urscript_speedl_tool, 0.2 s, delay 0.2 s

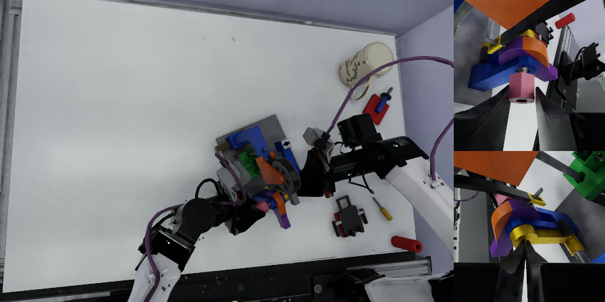R 295 579 -21, -90 36 -26, 13 77 62, 0. L 212 581 -55, 96 16 24, 28 -75 -60, 26. Camera 700, 23 97 12, 97 -23 0

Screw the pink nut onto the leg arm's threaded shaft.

speedl(in_tool([0.001, 0.001, -0.002, 0.00, 0.00, 0.00]), a=5) # right
rq_move(255) # right
speedl(in_tool([-0.002, 0.008, 0.000, 0.14, -0.01, 0.67]), a=5) # left
rq_move(189) # left
